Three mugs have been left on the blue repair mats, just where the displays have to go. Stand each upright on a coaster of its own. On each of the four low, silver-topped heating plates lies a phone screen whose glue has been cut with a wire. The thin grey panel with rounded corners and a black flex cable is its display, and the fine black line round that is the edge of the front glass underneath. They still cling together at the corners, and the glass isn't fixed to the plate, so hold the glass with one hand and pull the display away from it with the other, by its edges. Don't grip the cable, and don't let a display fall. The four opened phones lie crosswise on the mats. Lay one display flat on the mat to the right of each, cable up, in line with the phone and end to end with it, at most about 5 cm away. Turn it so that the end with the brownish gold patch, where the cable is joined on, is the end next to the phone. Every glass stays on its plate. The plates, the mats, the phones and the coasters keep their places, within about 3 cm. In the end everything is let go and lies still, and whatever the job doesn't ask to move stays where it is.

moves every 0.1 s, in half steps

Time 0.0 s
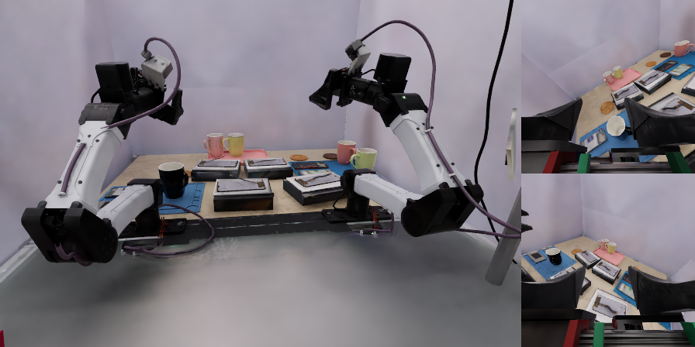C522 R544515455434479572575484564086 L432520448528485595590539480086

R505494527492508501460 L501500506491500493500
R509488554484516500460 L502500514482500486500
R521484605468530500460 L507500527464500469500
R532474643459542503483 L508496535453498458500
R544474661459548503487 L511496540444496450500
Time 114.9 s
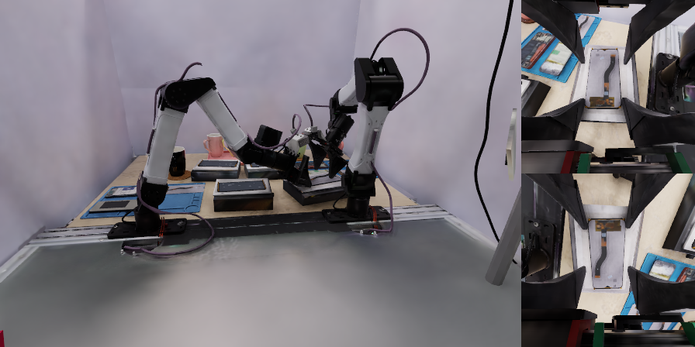C522 R554586470446581477462501592085 L539588464585536539542499409075

R497520506 L498504500
R499516508
R499512510 L498504500
R499510508
R499508508 L498504500
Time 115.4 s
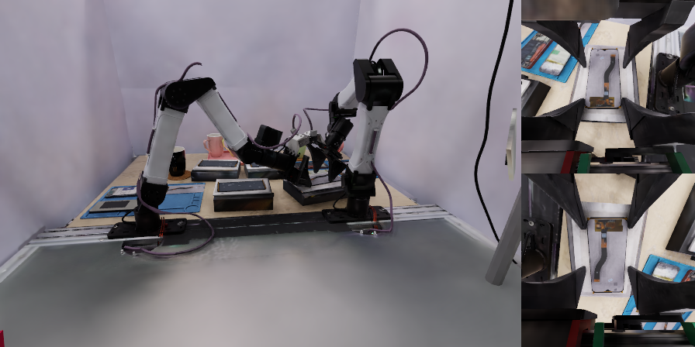C522 R553589470446581477461501592085 L539588464585536539542499409075

R499506506
R499506506
R499506506 L498504498
R499504506 L498504500
R499504506 L498504500
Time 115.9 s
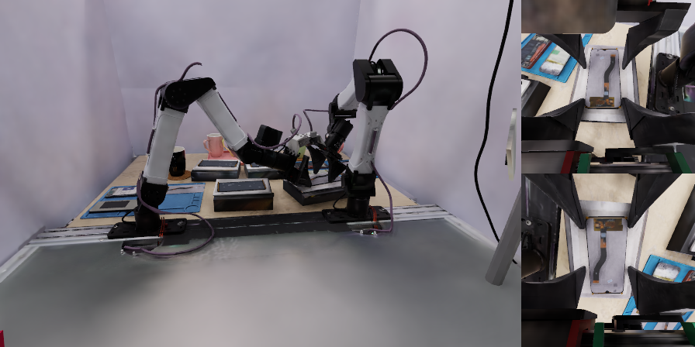C522 R553590470446581477461500592085 L539588464585536539542499409075

R499502504
R499502504
L498504498
hold
L498504500
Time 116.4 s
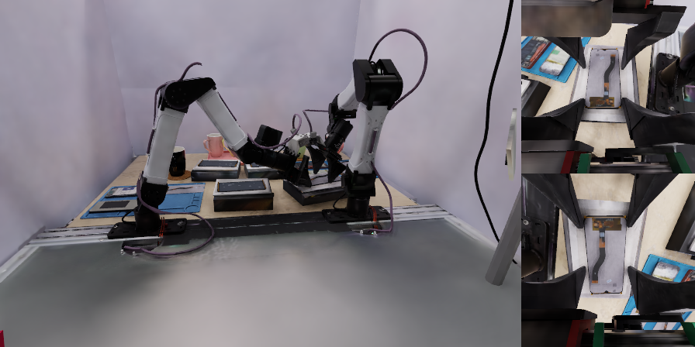C522 R553591471446581478461500592085 L539588464585536539542499409075

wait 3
L498504498
hold
hold
L498504500
hold
L498504500
hold
R500500500500498500477
R500500500500498500477 L498504500
R500500500500498500482 L498504500
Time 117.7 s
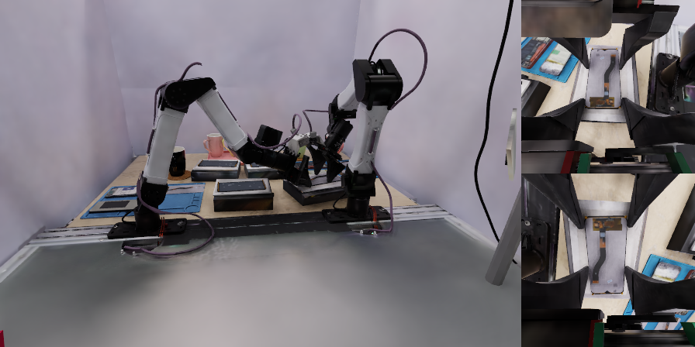C522 R553591471446581477462501592072 L539588464585536539542499409075

R499500504502498500490 L498504500
R500500502502498500490 L498504500
R500500502502498500490 L498504500
hold
hold
L498504498
L498504498
L498504500
hold
hold
L498504498
L498504498
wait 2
L498504500
L498504500
R502498502
R500494502
R500488502 L498504498
R502482502
R502476502
R502472502
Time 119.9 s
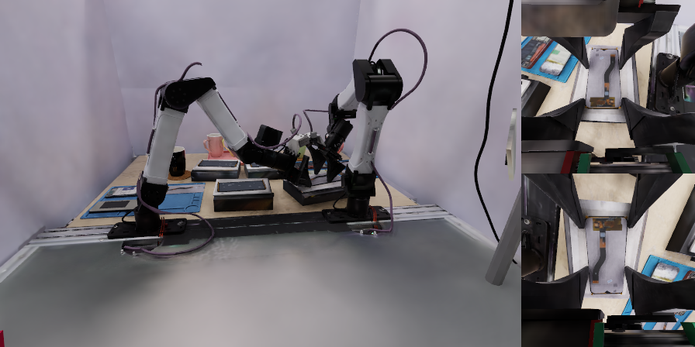C522 R553591471446581477460499592072 L539588464585536539542499409075

R505464505500504500490
R511458505498508500490
R517456508498510500490 L500500500
R522458505496512499490 L500496502
R522458505496514499490 L500496502500502500514
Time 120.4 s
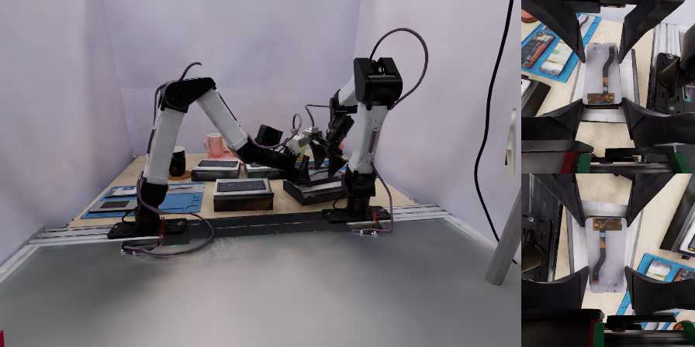C522 R554586472446581477459498591072 L539588465584536539542499409075

R522460505496514499490 L500494500500502500512
R520464505496516499490 L500492500500502500511
R518468500494516499490 L499490504
R517470496494516499490 L499484506
R515468496494516499490 L499480506
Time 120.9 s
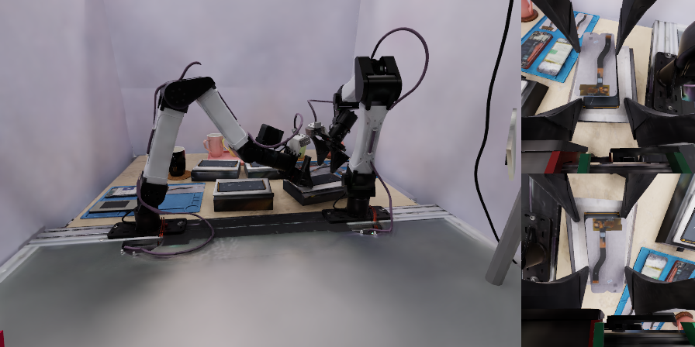C522 R556583474445581480462497593072 L539588464584538538541499409085

R515468496494518499490 L499474508
R515466496494518499490 L499466508
R515466496494518499490 L495448505
R515464496494520499490 L491432505
R515464496494520499490 L480402501505500495500
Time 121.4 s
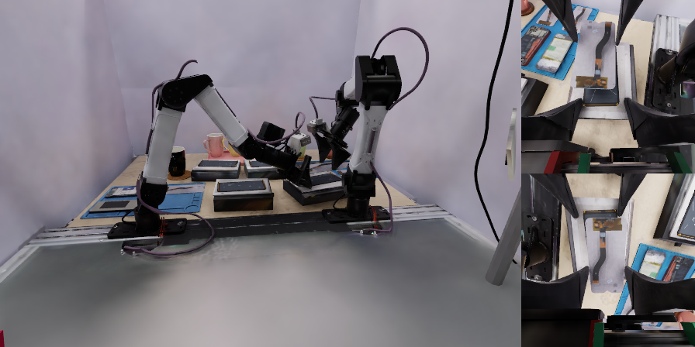C522 R558580475445581482465497594072 L538588463582543537541499409085

R515464496494520499490 L476372499505500489500
R515462496494522499490 L458350527510494487500
R515462496494522499490 L446336558514490482500
R489468489494520499490 L420354607516482486500
R466472482494518499490 L401376641517478490500
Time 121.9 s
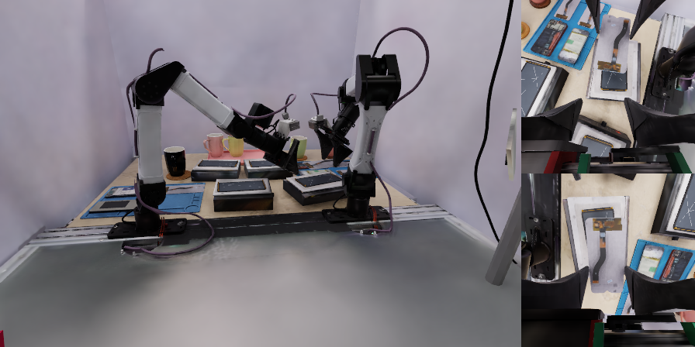C522 R559577475444582484469498595072 L524577469576550541549498413085

R423476472494518499490 L382398646519478494500
R389480468494520501490 L373408641518482498500
R369488465492524503490 L365404622520484499500
R367492467490530503490 L363394611523486497500
R368494475490536503490 L354388598525486495500
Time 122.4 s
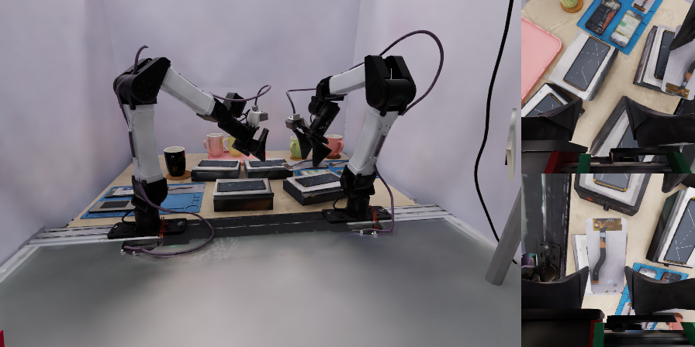C522 R540575469447583482465498594072 L497575491562559552565500424085

R365494481492538503490 L349390590525488497500
R367494487494538503490 L341392574525486497500
R368494493496538501490 L339394562524486499500
R367496499496538499490 L333398541524486501500
R362492505500538500490 L331396529524486501500
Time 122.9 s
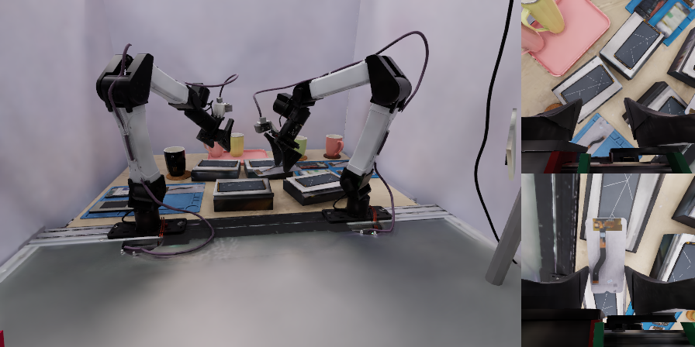C522 R515577460447582479469504595072 L461569502548564560578500438085

R353480511503536504490 L329396510524486501500
R347470515507536509490 L329398498524484501500
R345470514507534509490 L334400477524484503500
R343470510507532509490 L338400461524482503500
R344474508507532509490 L346400440524480503500
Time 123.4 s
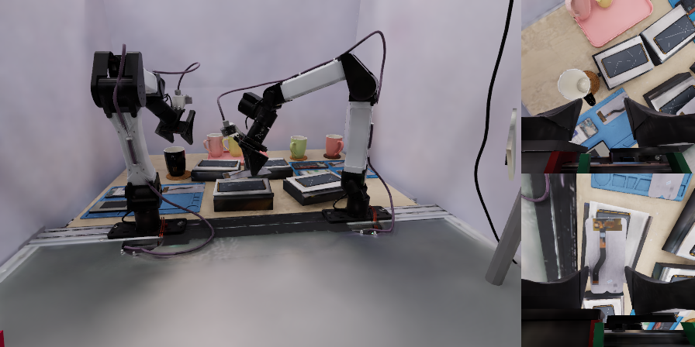C522 R489579455449584482475505597072 L424562498533567566590497457085

R344476506505530511490 L352400425524480503500
R350482505505530511490 L367400404526476503500
R354488503505528511490 L379402390526476505500
R361494502505524511490 L401402372528470506500
R365500501504522513490 L419398363530468506500
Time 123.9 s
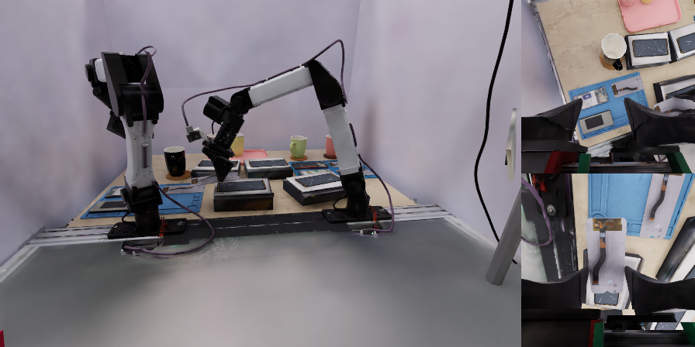C522 R461583450449585486479504598072 L392551473512566574599492490085

R367504501504522513490 L457416410527484510500
R369508501504520513490 L489434460525502513500
R369510501504520513490 L511454507520516515500
R371514500502518512490 L507462521520518517500
R401516505503518510490 L497460522522514519500
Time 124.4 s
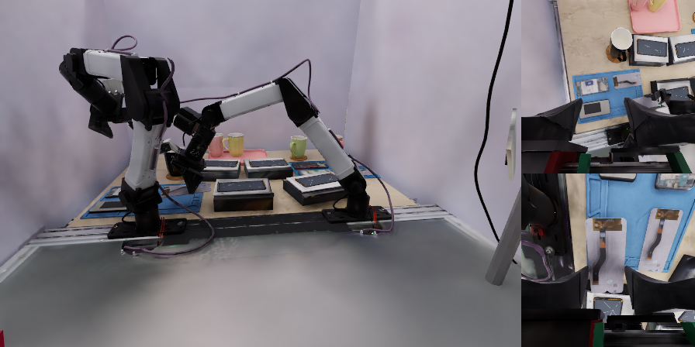C522 R438591446447584487480503598072 L389546462507564577599489500085

R428516509503518508490 L493460523522514521500
R456514514501518506490 L491462523520510521500
R460510517503518508490 L488466519518506518500
R457508519502516512490 L488474515512504516500
R455510518502516512490 L489484509507502509500
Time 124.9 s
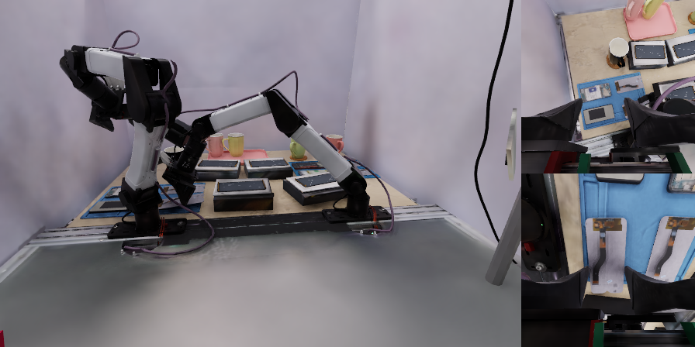C522 R434600444450586487482504598072 L389542464507558581600497493085

R457498519502516514490 L489496505
R461486519502516514490 L494502501
R465476520504516515490 L496508499
R467474518504514515490 L498508500
R469474518504514513490 L498508498
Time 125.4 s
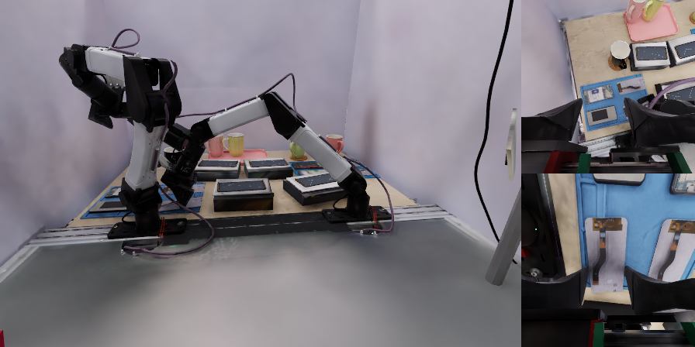C522 R432603444449585488482503598072 L388541465506556582600499493085

R471474519502514512490 L498508498
R474476517503512510490 L498506498
R480480514501510510490 L500504498
R489488511501506506490 L500504498
R497496508 L501504496
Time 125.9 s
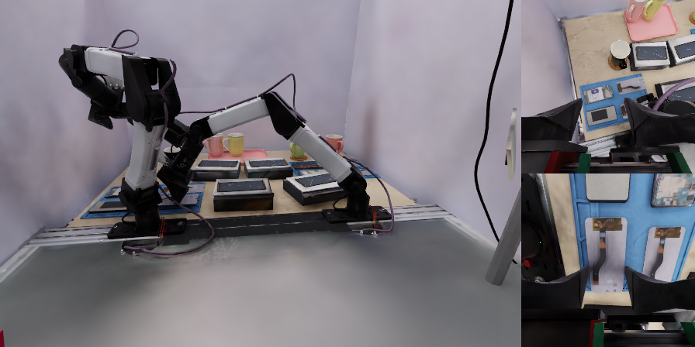C522 R428600446443582492488501599072 L388541465507557582600498493085

R503500504 L501504496
R505500505 L500504498
R506500503 L502504498
R504500502 L502504498
R504500501 L500504498
R504500501 L501504496
R504500501 L501504496
L500504498
R504500501
R504500501
hold
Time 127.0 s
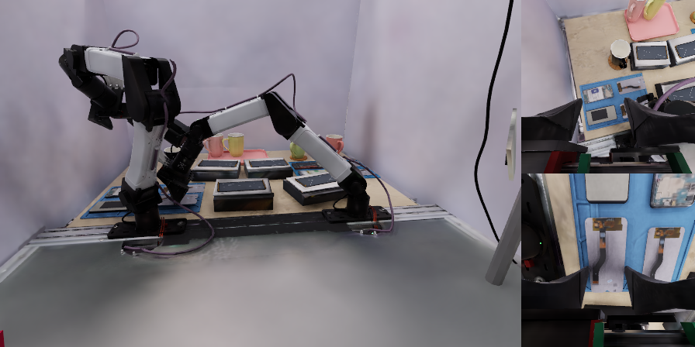C522 R428600446443582492488501599072 L388541465507557582600498493085

hold
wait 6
R498502502
R496506503
R489512505
R485518504
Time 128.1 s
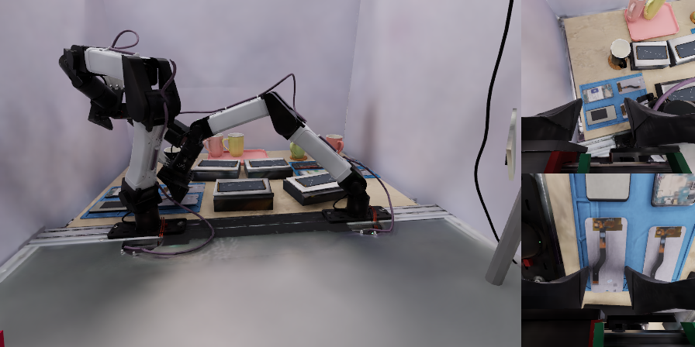C522 R429600446444582492488501599072 L388541465507557582600498493085

R485522504
R488526502
R492522503
R490516503
R490512503500500502514
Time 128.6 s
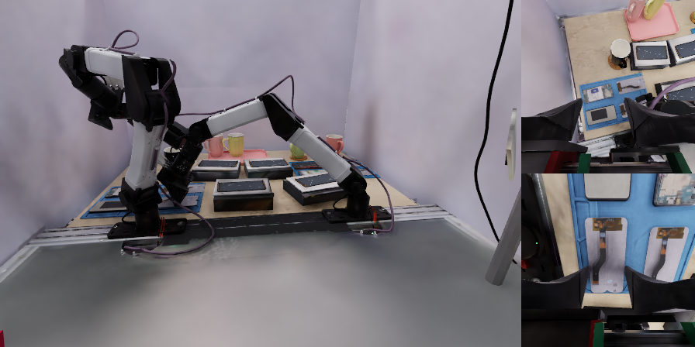C522 R428601446444583492487501599072 L388541465507557582600498493085

R490514503500500502514
R490514503500500502513
R490514503
R490512503
R492508503
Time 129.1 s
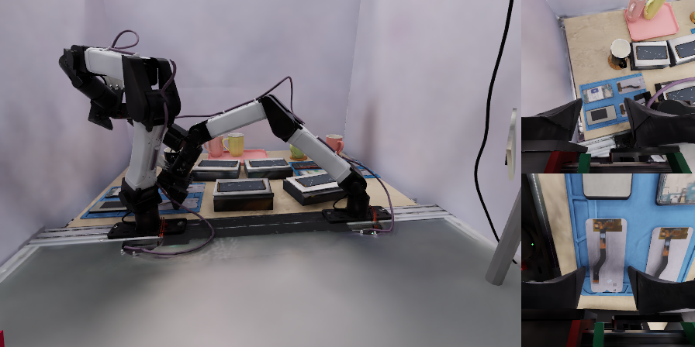C522 R428603446445583492487502599085 L388541465507557582600498493085

R492498503
R494494501
R496496501
R500490500
R502484500
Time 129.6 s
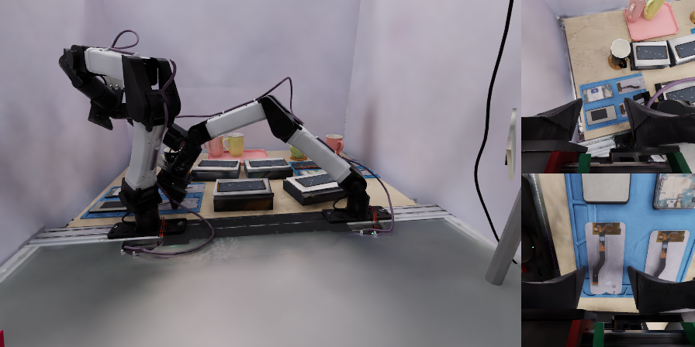C522 R426603446443582492487501599085 L388541465507557582600498493085

R502470500
R506458499
R512436500
R522424499499500494500
R534410498499500494500
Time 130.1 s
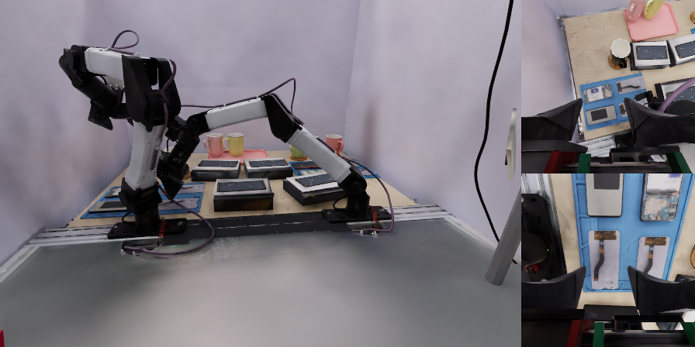C522 R424593447441580493488500599085 L388541465507557582600498493085

R546404500499500496500
R564396500496500501500
R574374501496500512500
R578358502495500520500
R570354501497500526500
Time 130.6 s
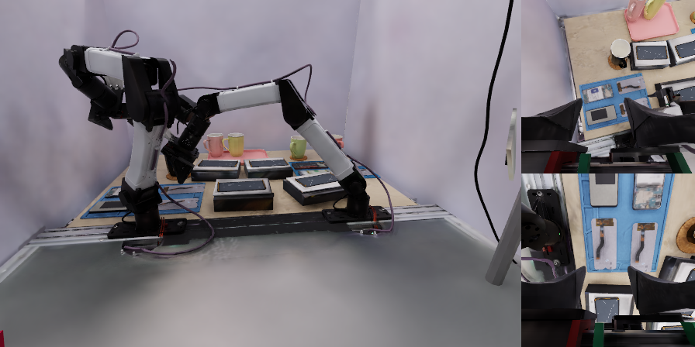C522 R434578449440579493489501599085 L388541465507557582600498493085

R543392495497498522500
R525440491496496514500
R514480488495496505500
R514504486496496499500
R516502488
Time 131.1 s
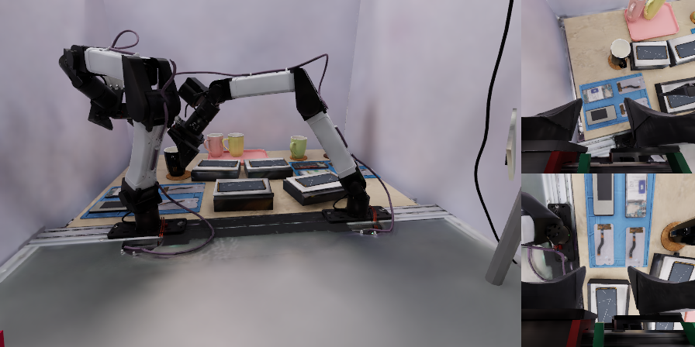C522 R437569449433574493489500599085 L388541465507557582600498493085

R513496490
R513490490
R509482493
R505478495
R500482498
